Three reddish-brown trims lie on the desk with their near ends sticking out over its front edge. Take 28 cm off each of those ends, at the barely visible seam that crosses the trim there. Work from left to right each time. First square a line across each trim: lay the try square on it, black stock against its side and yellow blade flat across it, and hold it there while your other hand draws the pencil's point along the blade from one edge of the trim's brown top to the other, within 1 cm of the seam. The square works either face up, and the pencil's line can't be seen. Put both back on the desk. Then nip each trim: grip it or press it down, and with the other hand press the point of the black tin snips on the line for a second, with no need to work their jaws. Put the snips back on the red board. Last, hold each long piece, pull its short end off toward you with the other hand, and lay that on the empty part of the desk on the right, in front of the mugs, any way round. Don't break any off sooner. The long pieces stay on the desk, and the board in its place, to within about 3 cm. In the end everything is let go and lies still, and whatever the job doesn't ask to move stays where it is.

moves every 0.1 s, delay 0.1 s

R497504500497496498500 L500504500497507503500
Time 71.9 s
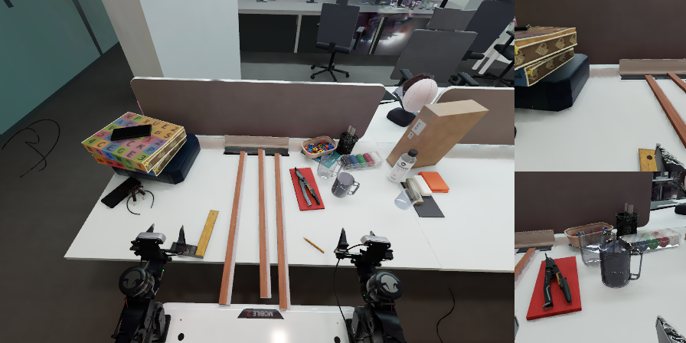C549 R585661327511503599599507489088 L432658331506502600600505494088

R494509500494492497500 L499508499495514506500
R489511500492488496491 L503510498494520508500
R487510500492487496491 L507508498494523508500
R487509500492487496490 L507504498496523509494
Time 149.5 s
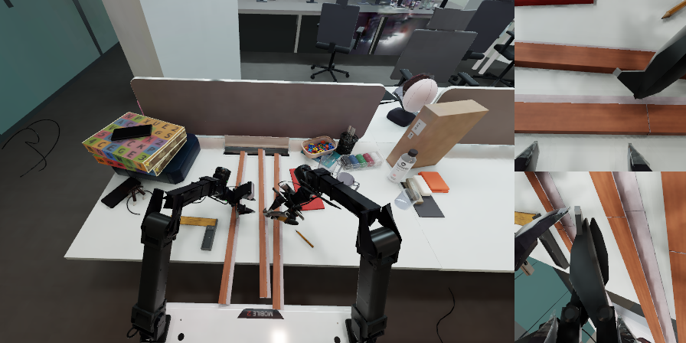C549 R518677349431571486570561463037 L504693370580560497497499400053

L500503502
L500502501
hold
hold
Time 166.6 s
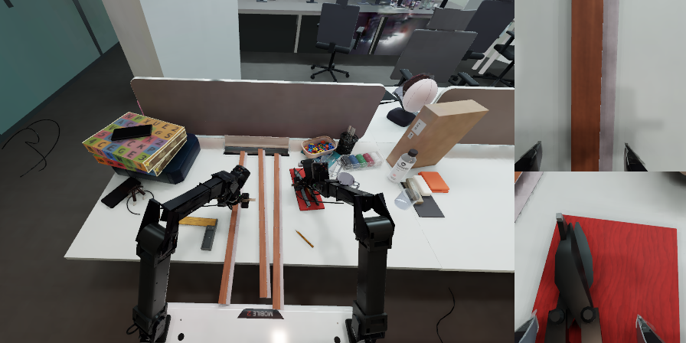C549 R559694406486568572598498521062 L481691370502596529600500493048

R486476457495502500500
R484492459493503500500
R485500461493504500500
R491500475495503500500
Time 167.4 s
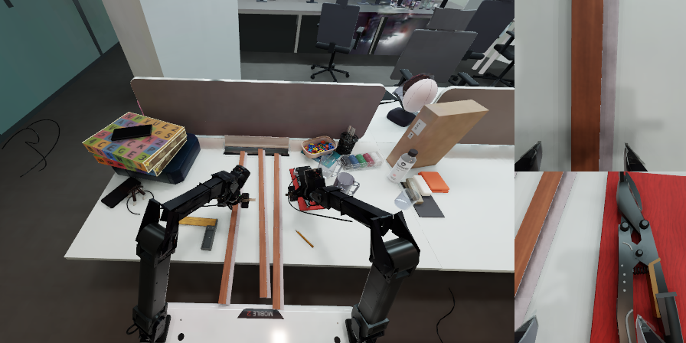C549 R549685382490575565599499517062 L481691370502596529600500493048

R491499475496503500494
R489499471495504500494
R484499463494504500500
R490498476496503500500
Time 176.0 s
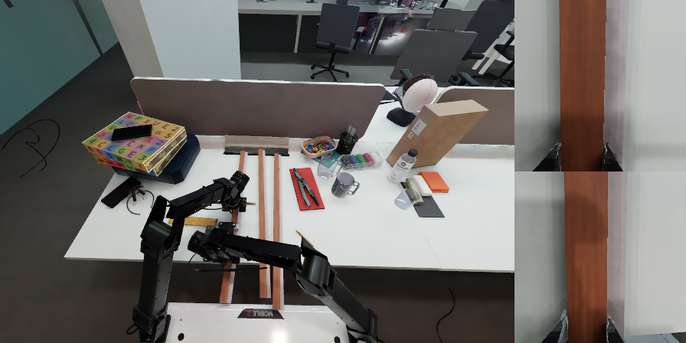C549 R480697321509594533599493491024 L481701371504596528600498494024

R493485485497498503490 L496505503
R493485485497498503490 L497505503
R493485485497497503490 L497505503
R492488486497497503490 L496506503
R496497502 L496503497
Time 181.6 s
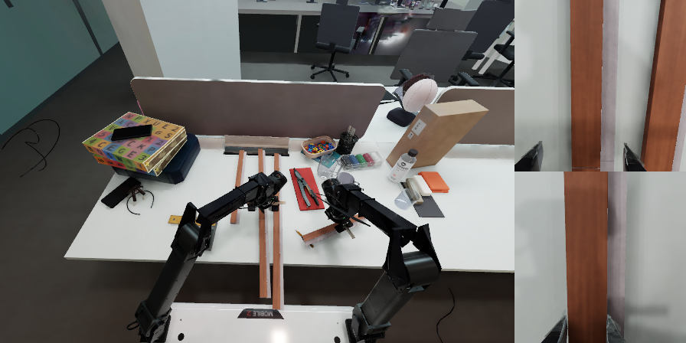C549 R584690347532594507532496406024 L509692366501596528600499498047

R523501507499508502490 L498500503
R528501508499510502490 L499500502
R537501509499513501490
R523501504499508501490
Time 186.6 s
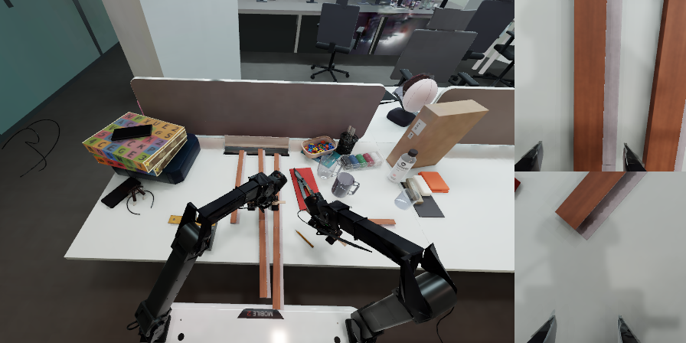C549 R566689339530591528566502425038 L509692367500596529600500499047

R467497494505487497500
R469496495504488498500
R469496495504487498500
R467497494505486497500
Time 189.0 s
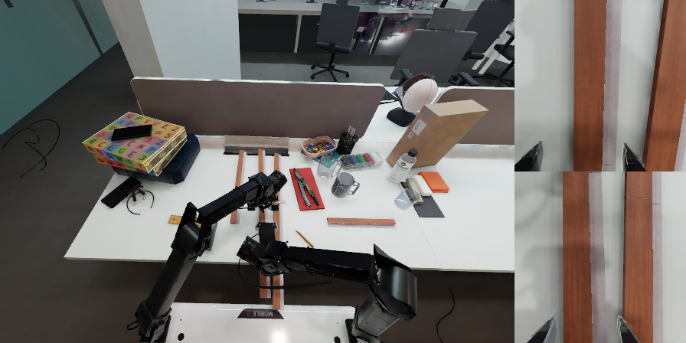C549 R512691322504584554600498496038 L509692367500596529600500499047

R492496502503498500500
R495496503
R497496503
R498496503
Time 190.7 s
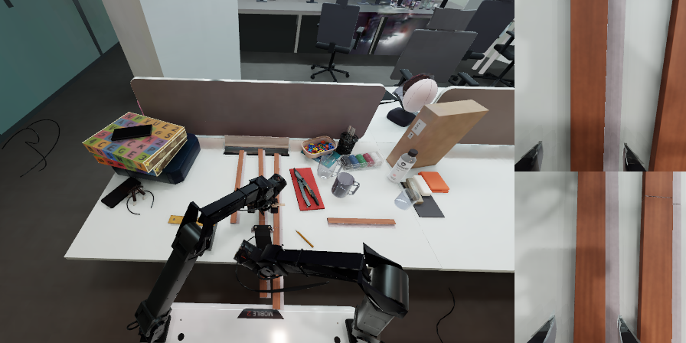C549 R510694323503583556600497499038 L509697367500596529600500499047

R500510501 L501509501
R501509500 L501509500
R501509500 L500509500
R501509500 L500509500
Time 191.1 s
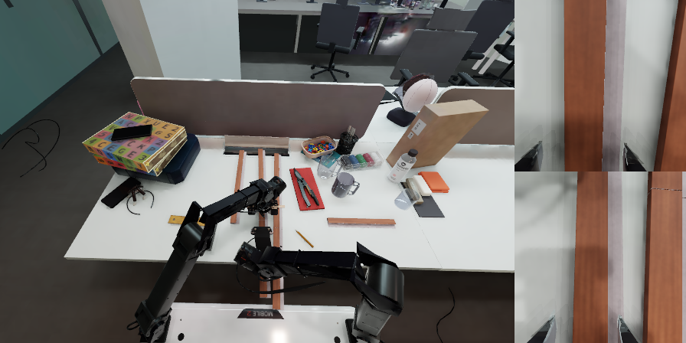C549 R510697323503582557600498499038 L509700367500596529600500499047

R501508500 L500507500
R501506500 L501504500
R501504500500500499471 L501502500500499500461
R501503500500500499471 L500501500500499500461
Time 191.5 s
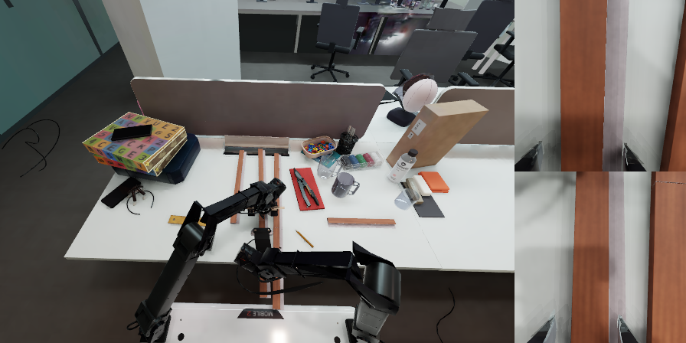C549 R510699323502582557600498499033 L509702367500596529600500499041

R501502500499500499483 L500500501500499500475
R501502500499500499487 L500500500500500500485
R501502499499500499487 L500500500500500500485
R501502499499500499487 L500500500500500500485
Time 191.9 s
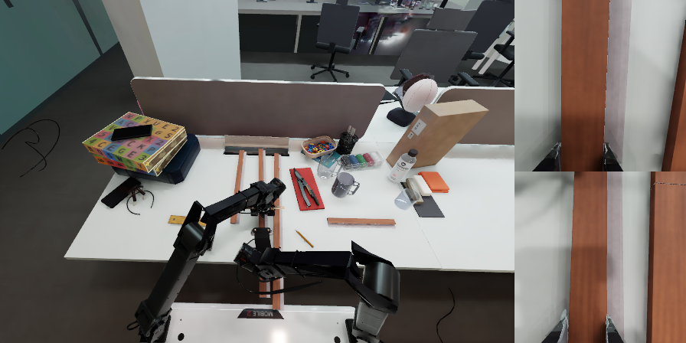C549 R510699323503582557600497499024 L509702367500596529600500500024

R501502499
hold
R501501499
hold
R501501499
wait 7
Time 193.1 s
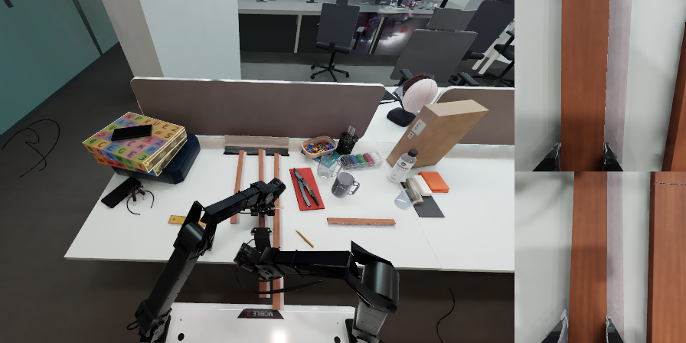C549 R510700323503582557600497499024 L509702367500596529600500500024

R500501495
R500500492
R500500489
R499500486
R499494485
R498490486 L499499503
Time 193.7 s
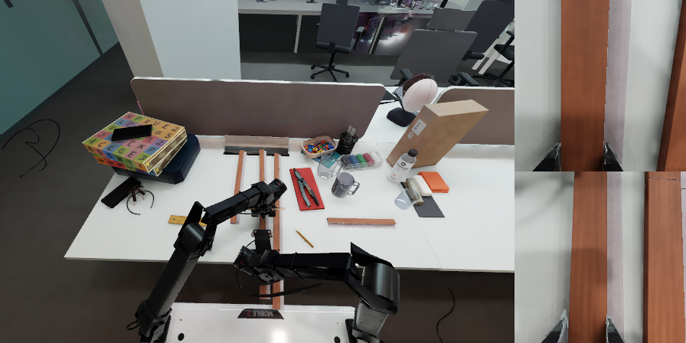C549 R510699322505581558600496497024 L510702366500596528600500499024

R497490488 L498499505
R495489493 L496500505
R495487501502502504490
R495485501503502504490 L504499497
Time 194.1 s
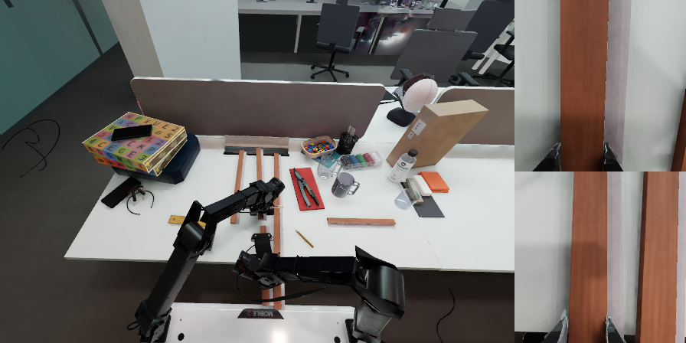C549 R511698317506584554600493500024 L508702368499596530600501501024

R495485501503502504490 L503499497
R495485501503501504490 L502499498
R495486503503501504490
R494489504503502504490
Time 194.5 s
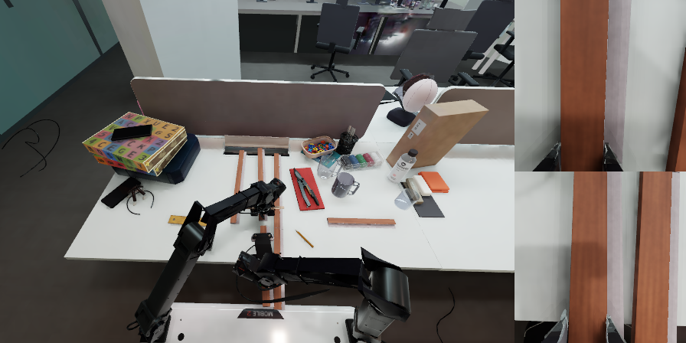C549 R511695316506584554600493500024 L509702367499596530600501500024

R494491504503502503490
R495492504503502503490
R495494504503501503490
R496494504503501503490
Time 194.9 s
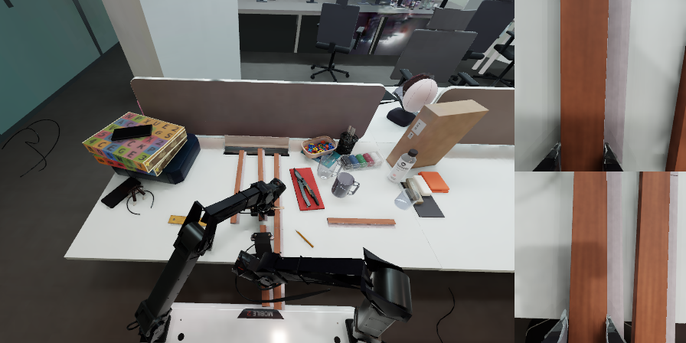C549 R511694316506584554600493500024 L509702367500596529600500500024

R495494504503501504490
R496495504503501503490
R498496503502501502490
R500497502
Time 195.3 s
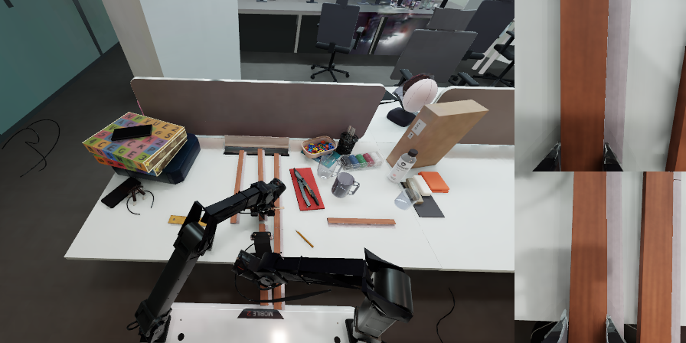C549 R510693316504583556600496500024 L509702367500596529600500500024

R500498501
hold
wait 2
R514495503500502500490
R528490506500504500490
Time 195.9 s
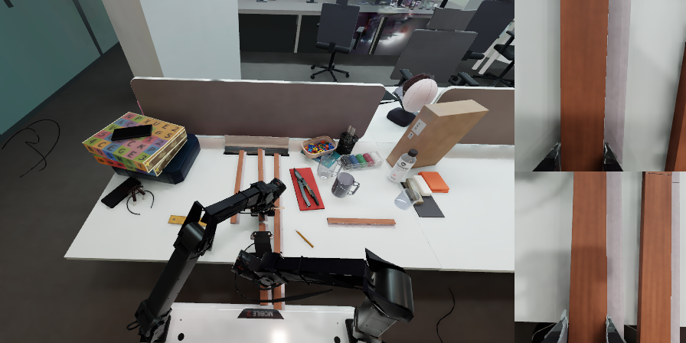C549 R510693317504583556600496499024 L509702367500596529600500500024

R537488507500505500490
R526493504500503499490
R526499504499508498490
R532503505499513498490
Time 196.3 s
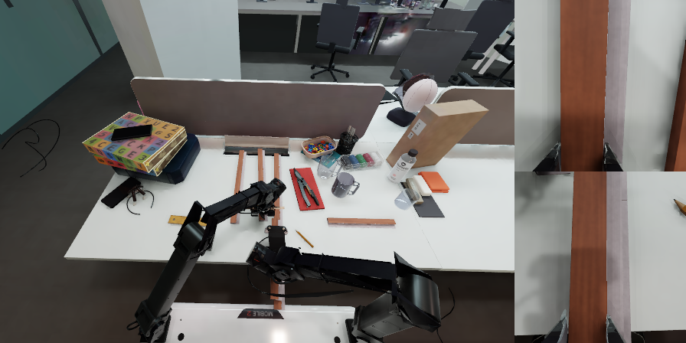C549 R521688319507582557600498492024 L509702367500596529600500500024

R534503506499514498490
R534502506499514499490
R536502507499516500490
R532502506499514500490
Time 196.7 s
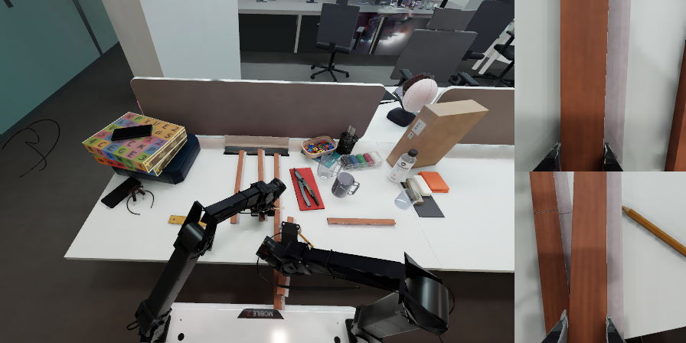C549 R532689322517582554597497474024 L509702367500596529600500500024

R533502506500514499490 L500500500500500500514
R535502506500516499490 L500500500500500500508
R532502505499514499490 L500500500500500500505
R533502505499514499490 L499500500500500500510
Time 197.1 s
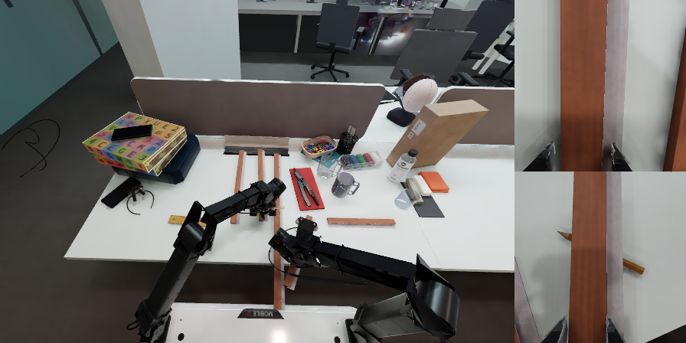C549 R545689326527582550589497455024 L509702367500596529600500500033

R536503506499516499490 L499498500500500500511
R532503505499514499490 L499498500500500500507
R532503505499514499490 L499490499
R535502506499515500490 L499482499
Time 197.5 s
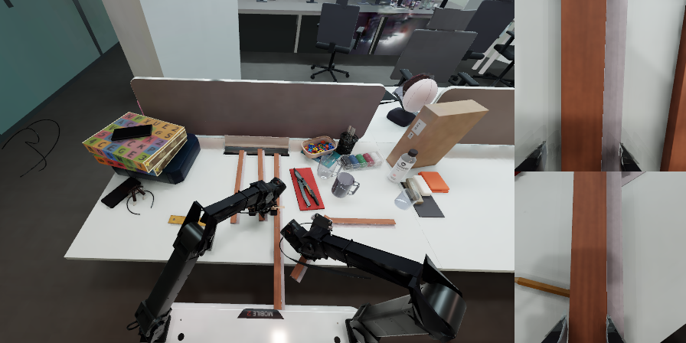C549 R556689329536582544579497439024 L509701367500596530600500500043

R532502504499514500490 L499481499
R531503504498514500490 L500481498
R534503505498515500490 L501482496
R530503504498514500490 L501484496
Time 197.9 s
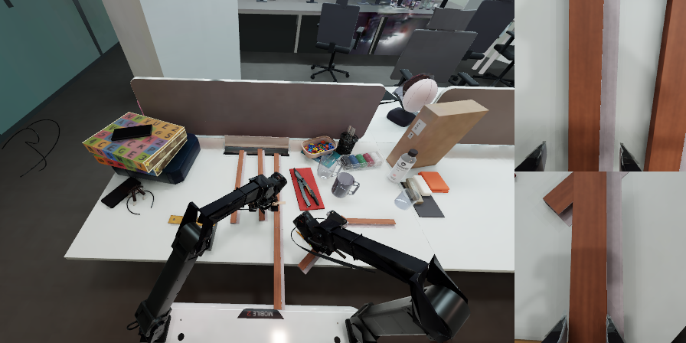C549 R569689332544582537566498425024 L510693368501595530600499500043

R528503505498514500490 L509491491498502501500
R532504506498515500490 L516496487498502501500
R529504505498513500490 L518501486
R529503505499513501490 L518506485498502502500
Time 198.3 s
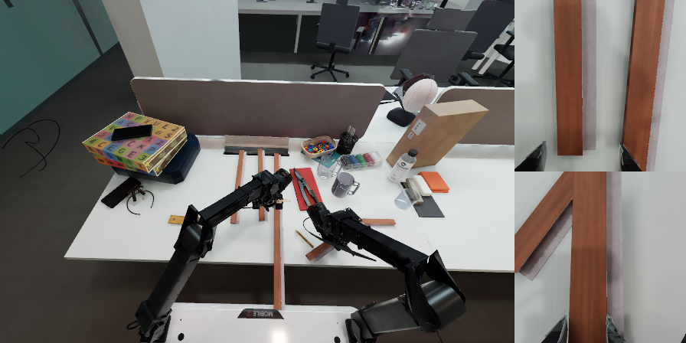C549 R581689335551582527550497413024 L515687365503595531600498497043

R532503507499515501490 L519506486499502502500
R528503506499514501490 L516505489
R527504506499514501490 L512511490499501502505
R531504506498515501490 L508516493499501502505
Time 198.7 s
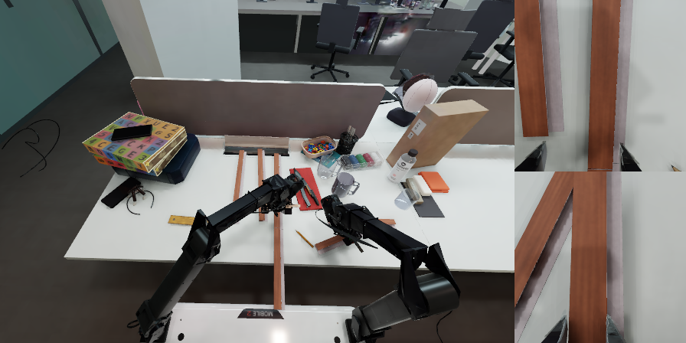C549 R593689338556581517533497406024 L522687361504595530600498494044

R529504505498514501490 L506516495
R528503505499514502490 L503511498
R530503505499515502490 L500508499
R528504504499514502490 L499507500
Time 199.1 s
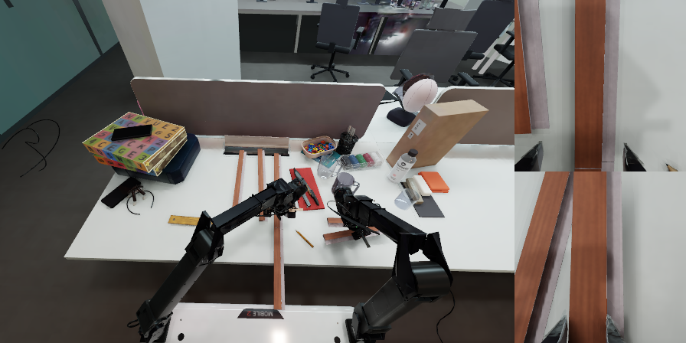C549 R604690341558581506514498401024 L525690359504595530600499492047

R521510503498511502490 L498507500
R516515502498508502490 L498506500
R513516502498507502490 L498506500
R510512502499506502490 L498505500
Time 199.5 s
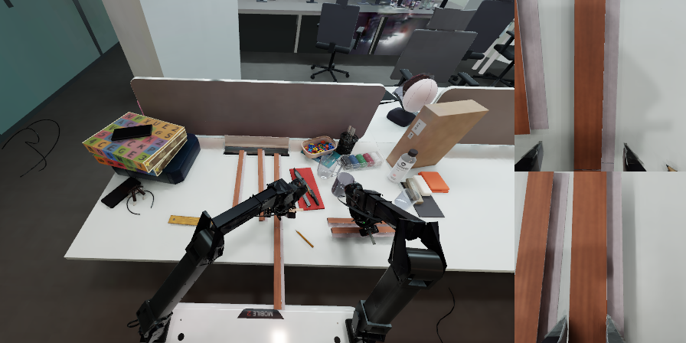C549 R613692343558581497499497400024 L525691359503595530600499493047

R504512502500503501490 L499503500
R500512500
R498513499
R498512499
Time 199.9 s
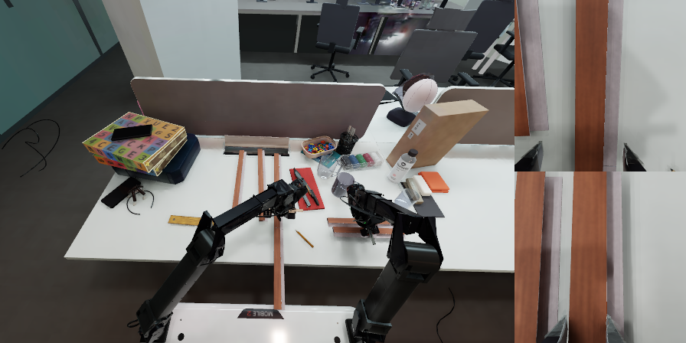C549 R616696344558581495495497400024 L524692359502596529600500493047

R498512499
R498511499
R498511498
R498508498499500502516
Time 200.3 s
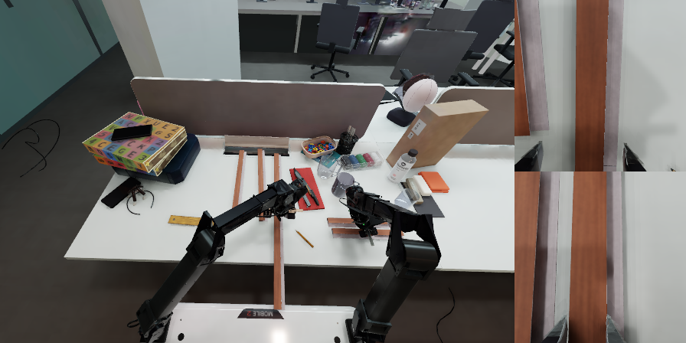C549 R616699344558581495495497400024 L524692359502596529600500493047

R498505498499500502516
R498504499499500502512
R497504499
R497504498
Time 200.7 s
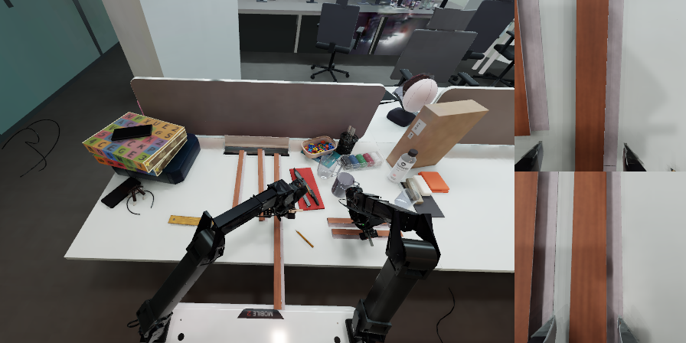C549 R616699344558581495495497400038 L524692359502596529600500493047

R498504498
R498503499
R499503499
R499501499
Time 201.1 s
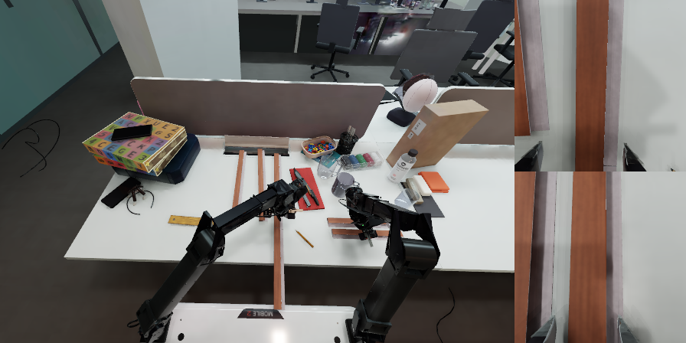C549 R615700343557582495495497400038 L524692359502596529600500493047

hold
hold
hold
hold
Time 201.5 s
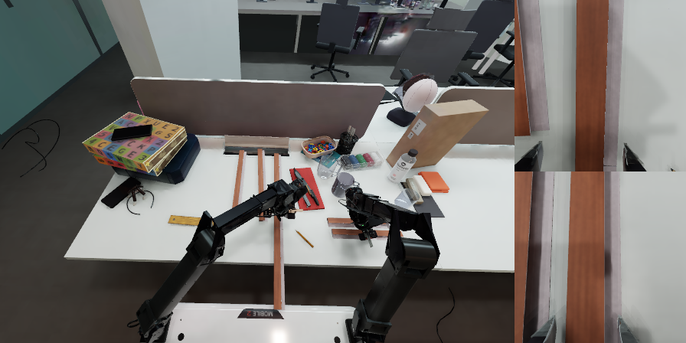C549 R615700343556582494495496400038 L524692359502596529600500493047

R500489500
R500478500
R493471496500492500500
R485471491499484501500
R474482485498479502500
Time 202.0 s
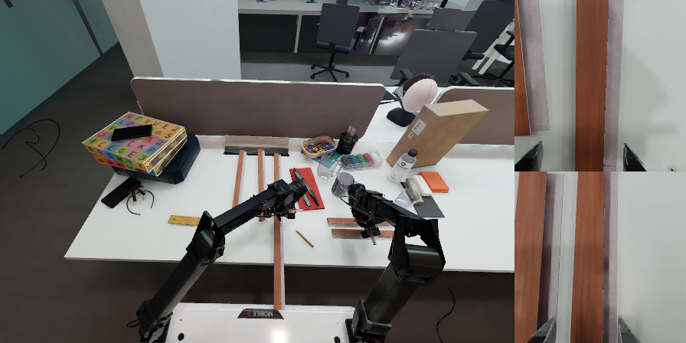C549 R614693342556583498500497400038 L524692359502596529600500493047

R467492484498478502500
R475498490499485501500
R476498492500486501500
R472498489500484501500
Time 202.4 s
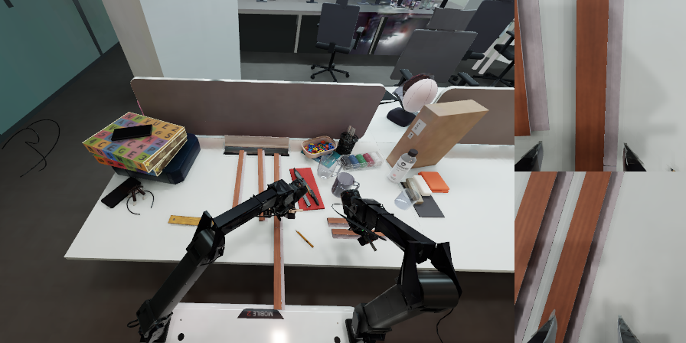C549 R604689336554584508523495403038 L524692359502596529600500493047

R475499490499486501500
R474499490500486501500
R470499487499484501500
R475499490500486501500
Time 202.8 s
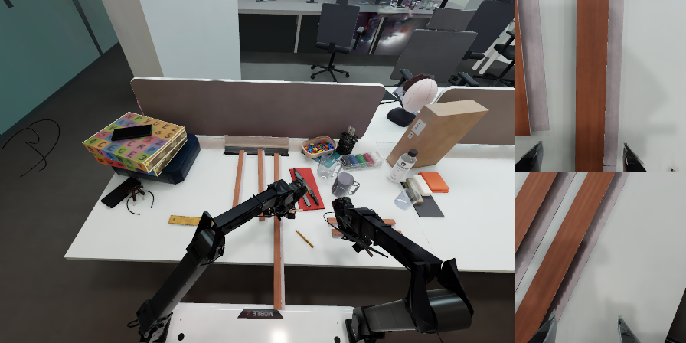C549 R594689332550585517541494409038 L524692359502596529600500493047

R475500489499486501500
R470500487499484501500
R473499489499486502500
R473500489499487502500
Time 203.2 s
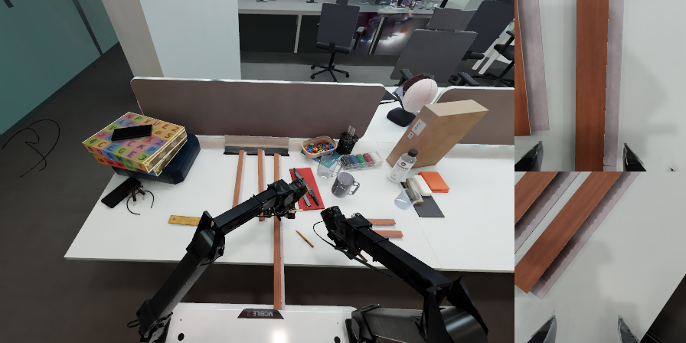C549 R584688327545586526558495418038 L524692359502596529600500493047

R469500489499485501500
R472501490499486501500
R472501490499487501500
R468501490499486501500
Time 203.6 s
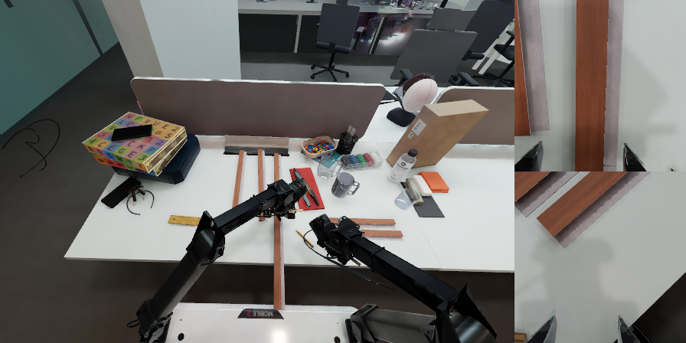C549 R573688323538587532572495431038 L524692359502596529600500493047

R470500491499487501500
R469501492500487502500
R465501492500486502500
R466501494500487502500
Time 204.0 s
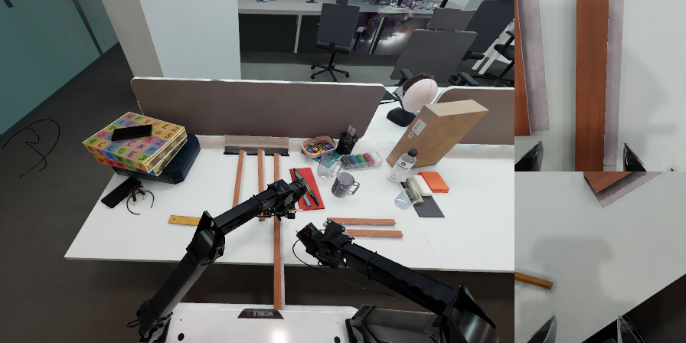C549 R562688319530588538583495445038 L524692359502596529600500493047

R465500496500488502500
R462500497500487502500
R461501497500487502500
R461501498500487502500
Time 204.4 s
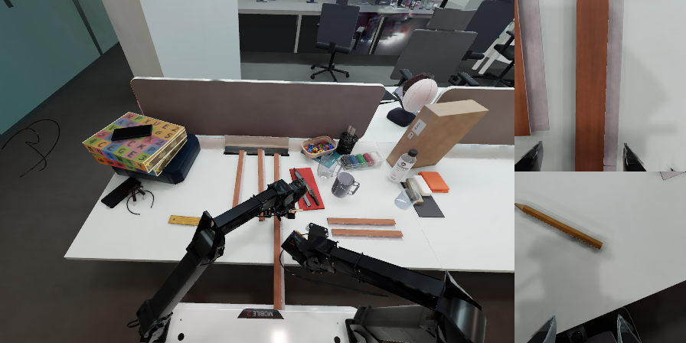C549 R549689317522588541592495461038 L524692359502596529600500493047

R460501498499486502500
R461501498499486502500
R473501499500490502500
R478501499500492502500
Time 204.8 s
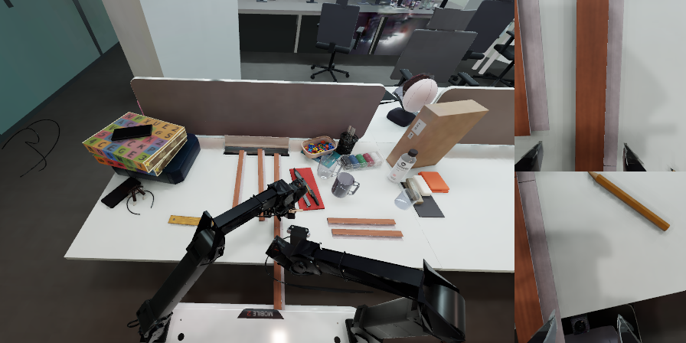C549 R536689315514589543597496476038 L524692359502596529600500493047

R479500499500493501500
R478500499500493501500
R482500500500494501500
R485500500500495502500
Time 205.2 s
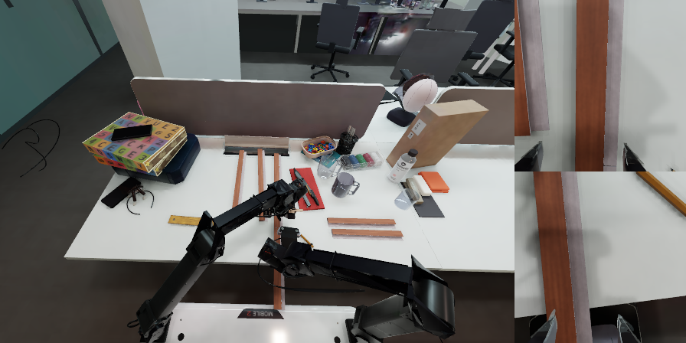C549 R529690315510590543599497484038 L524692359502596529600500493047

R487500500500496502500
R488500500500496501500
R489500500500496501500
R489499500501496501500
